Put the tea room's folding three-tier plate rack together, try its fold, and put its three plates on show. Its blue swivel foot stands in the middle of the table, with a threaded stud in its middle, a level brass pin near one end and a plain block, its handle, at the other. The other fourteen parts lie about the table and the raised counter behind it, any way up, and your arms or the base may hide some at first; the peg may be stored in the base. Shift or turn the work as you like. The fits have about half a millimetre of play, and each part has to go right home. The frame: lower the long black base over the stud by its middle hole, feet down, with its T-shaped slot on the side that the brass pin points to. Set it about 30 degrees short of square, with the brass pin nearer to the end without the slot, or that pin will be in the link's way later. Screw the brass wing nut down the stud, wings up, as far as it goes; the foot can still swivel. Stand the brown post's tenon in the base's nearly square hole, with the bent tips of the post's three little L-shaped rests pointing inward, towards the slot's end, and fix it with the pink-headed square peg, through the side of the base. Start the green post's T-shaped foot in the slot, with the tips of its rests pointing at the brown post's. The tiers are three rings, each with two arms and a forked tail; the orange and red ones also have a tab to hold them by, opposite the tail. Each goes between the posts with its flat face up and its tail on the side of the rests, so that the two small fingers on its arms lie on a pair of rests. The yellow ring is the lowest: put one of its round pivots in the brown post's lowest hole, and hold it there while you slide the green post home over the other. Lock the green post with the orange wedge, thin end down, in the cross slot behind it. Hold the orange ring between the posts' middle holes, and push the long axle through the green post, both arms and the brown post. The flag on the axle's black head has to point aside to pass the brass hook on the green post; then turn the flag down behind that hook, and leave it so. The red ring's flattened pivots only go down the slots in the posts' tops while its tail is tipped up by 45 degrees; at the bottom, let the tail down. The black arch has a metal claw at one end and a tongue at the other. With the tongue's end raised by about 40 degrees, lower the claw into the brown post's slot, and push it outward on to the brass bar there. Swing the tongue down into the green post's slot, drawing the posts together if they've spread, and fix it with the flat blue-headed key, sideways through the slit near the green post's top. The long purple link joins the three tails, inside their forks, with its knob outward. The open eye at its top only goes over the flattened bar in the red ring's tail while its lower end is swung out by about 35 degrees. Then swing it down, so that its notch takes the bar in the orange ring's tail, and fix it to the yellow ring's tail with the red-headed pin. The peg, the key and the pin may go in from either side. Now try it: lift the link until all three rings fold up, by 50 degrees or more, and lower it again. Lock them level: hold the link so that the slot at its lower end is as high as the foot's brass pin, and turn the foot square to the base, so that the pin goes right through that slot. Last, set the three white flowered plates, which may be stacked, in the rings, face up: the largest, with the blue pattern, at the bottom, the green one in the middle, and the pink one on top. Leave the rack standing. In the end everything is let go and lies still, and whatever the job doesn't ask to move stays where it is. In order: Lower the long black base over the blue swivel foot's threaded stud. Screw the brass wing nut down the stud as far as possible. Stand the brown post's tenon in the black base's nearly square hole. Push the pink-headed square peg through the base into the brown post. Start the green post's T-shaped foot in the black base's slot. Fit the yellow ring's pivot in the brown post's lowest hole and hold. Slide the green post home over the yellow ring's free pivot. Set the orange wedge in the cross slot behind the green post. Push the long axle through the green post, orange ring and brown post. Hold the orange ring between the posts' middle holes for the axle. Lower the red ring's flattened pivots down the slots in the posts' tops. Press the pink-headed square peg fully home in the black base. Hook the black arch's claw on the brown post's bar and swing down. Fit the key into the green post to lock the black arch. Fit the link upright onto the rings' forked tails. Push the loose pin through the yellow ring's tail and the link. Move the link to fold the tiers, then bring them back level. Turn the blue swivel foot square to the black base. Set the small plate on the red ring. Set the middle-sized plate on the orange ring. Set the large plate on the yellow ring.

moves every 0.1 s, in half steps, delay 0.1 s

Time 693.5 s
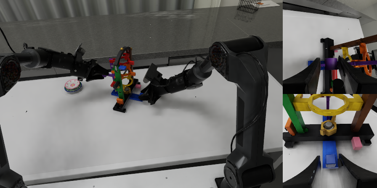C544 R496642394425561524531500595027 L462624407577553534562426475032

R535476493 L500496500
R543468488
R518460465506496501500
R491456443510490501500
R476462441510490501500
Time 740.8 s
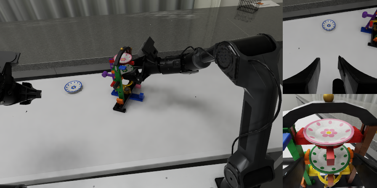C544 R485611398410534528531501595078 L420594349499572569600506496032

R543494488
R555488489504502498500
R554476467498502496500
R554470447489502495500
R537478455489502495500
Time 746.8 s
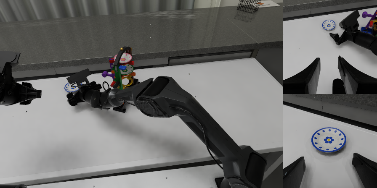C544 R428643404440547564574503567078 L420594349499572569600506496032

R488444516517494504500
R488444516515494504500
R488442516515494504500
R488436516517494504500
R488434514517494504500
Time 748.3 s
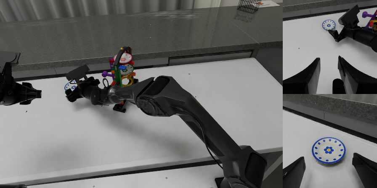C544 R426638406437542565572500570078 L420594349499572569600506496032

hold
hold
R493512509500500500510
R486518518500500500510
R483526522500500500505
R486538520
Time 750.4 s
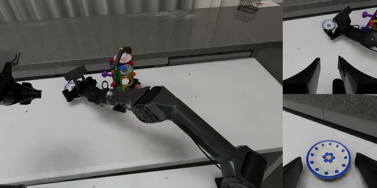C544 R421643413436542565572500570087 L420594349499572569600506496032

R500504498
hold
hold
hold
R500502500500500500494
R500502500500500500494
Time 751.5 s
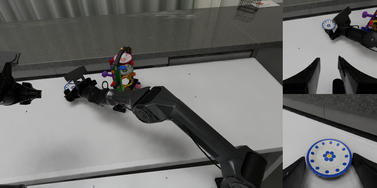C544 R421644412436542564571500570075 L420594349499572569600506496032

R502500500500500500494
R502500500500500500494
R502500500500500500504
hold
hold
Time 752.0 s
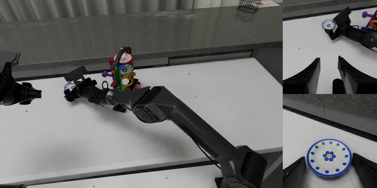C544 R421644412436542564571500571075 L420594349499572569600506496032

R495478495
R491454489502500502500
R488418485506496503500
R486384484509494507500
R488354485513492510500
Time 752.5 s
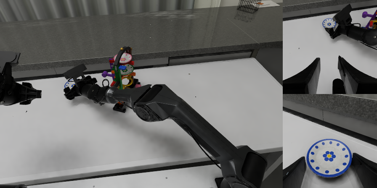C544 R422639413437542565572500570075 L420594349499572569600506496032

R490342485516490512500
R496340482518488512500
R499344480518486512500
R508348481517486510500
R518350484519486510500
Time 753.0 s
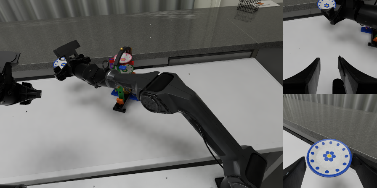C544 R421609411431529566568497573075 L420594349499572569600506496032

R526352486519488508500
R532352486519490508500
R540354483521492507500
R546356482523492505500
R563370488524494497500
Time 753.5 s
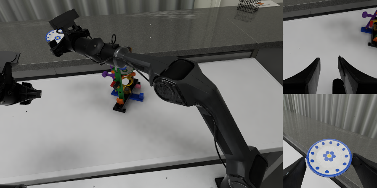C544 R427579409425516564563489577075 L420594349499572569600506496032

R576384494525498491500
R583416505524502483500
R582444512521504479500
R574466515517506478500
R573490521515506474500
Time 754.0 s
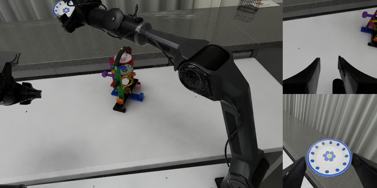C544 R443557409426512566560469574075 L420594349499572569600506496032

R576504526512508470500
R564512526511508474500
R564522530509508475500
R565530532509508473500
R558532531509508475500
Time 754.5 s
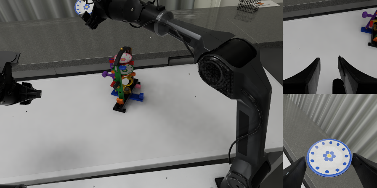C544 R460558413432522570553448567075 L420594349499572569600506496032

R558540531507508473500
R560546530507508473500
R558548529505506473500
R560552530505506473500
R560556528502504471500
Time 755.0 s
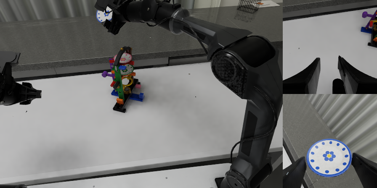C544 R473565417440531573543435563075 L420594349499572569600506496032

R560560528502504471500
R560564527500504472500
R560566525501504474500
R559566523499502474500
R541552519498502482500
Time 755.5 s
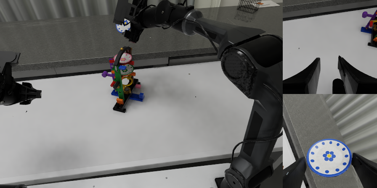C544 R489577420450543575525425561075 L420594349499572569600506496032

R541550519496504484500
R549556520496506484500
R559564521495506480500
R545554518496504484500
R547554518496506486500
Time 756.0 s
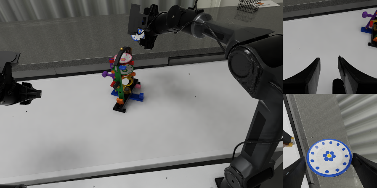C544 R501585422458551575515422561075 L420594349499572569600506496032

R553556517496508486500
R563562520496510484500
R547550522496510488500
R549548524499512490500
R557548523499514490500
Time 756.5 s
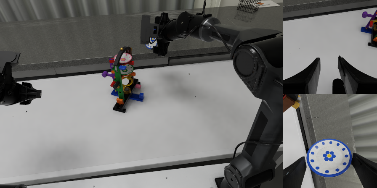C544 R511593422467557576508422562075 L420594349499572569600506496032

R570554525499518490500
R551546524499514494500
R554542525504516498500
R560542527506520499500
R572546529508524497500
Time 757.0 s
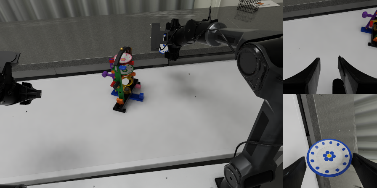C544 R526600424479558579508421560075 L420594349499572569600506496032

R554536527506518499500
R544528531514518512500
R541524537521518523500
R520518534523512535500
R499516526516504532500
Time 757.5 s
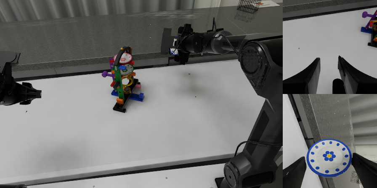C544 R537603427488551585517416552075 L420594349499572569600506496032

R472520520513492537500
R449526509506484544500
R438530502500480550500
R430534491495476551500
R427538483488474550500
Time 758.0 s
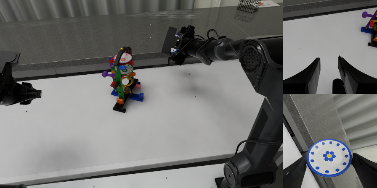C544 R531602427471537588535419546075 L420594349499572569600506496032

R428544475480472549500
R429548469476472547500
R433550462469472544500
R436552460465474543500
R442554455461476539500
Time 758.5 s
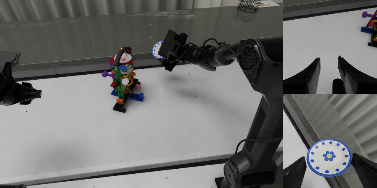C544 R517605418445536575544435563075 L420594349499572569600506496032

R445556453458476538500
R452558454456478534500
R456556455456480532500
R460554457455484528500
R464552458457486526500
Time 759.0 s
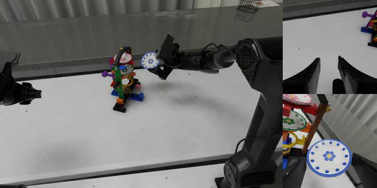C544 R508610407427540556540458582075 L420594349499572569600506496032

R467552460457488524500
R467552462456488522500
R475544477464494519500
R477542479466496517500
R477540481468496514500
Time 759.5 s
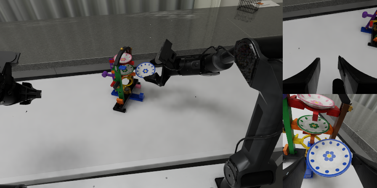C544 R504613399420543542534475591075 L420594349499572569600506496032

R477542481468496514500
R480538486472498514500
R474534487476498513500
R474534489476498513500
R475534493476500513500
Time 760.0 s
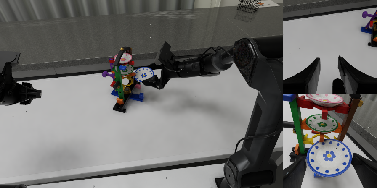C544 R502615395417545535531485594075 L420594349499572569600506496032

R475532493476500513500
R475532495475500511500
R477532497475502511500
R480530503479502511500
R485526506483504510500
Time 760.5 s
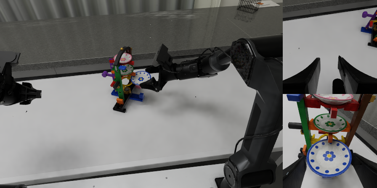C544 R500617392416546529529492596075 L420594349499572569600506496032

R487524510485504510500
R487522512487506510500
R487522512487506510500
R487522512487506510500
R491518511489506509500
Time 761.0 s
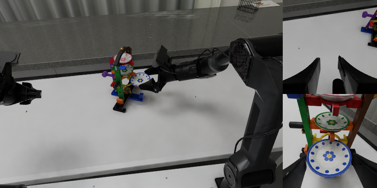C544 R499619392415546527529496596075 L420594349499572569600506496032

R495508509493504507500
R497500506
R498496502
hold
hold
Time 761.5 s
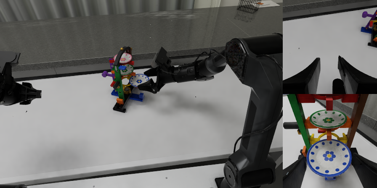C544 R498620393415544528531500595075 L420594349499572569600506496032

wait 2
R486502504
R473502510
R464502515502500502500
R464506519
R478506517
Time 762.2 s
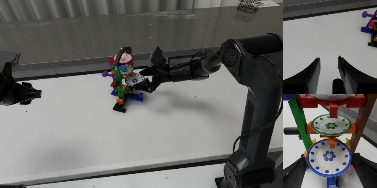C544 R493620394413542526529501596075 L420594349499572569600506496032

R482506514
R482504514
R482502514
R489502511
R491500511
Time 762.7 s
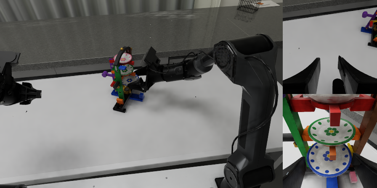C544 R488621396413542526529501596075 L420594349499572569600506496032

R491500511
R487500512
R487500512
R489500511
R495500511
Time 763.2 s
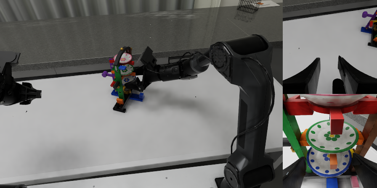C544 R485621397413542526529501596075 L420594349499572569600506496032

R499498508
R503498508
R503498508
R503498506
R503496506
R503498506
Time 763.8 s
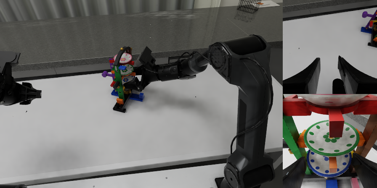C544 R485622397414543527530501595075 L420594349499572569600506496032

R502496504
R502494502
R500496500
R500496500
R500496500
R500496500
R500496500
R500496500
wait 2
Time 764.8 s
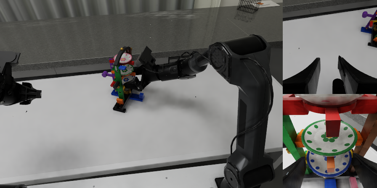C544 R485622398414543528531500595075 L420594349499572569600506496032

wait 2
R500502500
R498506500
R498508500500500502500
R496512501
R496512499
R496514497
R498516496
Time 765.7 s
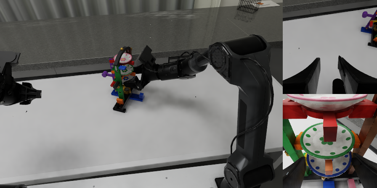C544 R485621399414542529532499595075 L420594349499572569600506496032

R498516496
R498516496
R499516496
R499512496
R498506496
hold
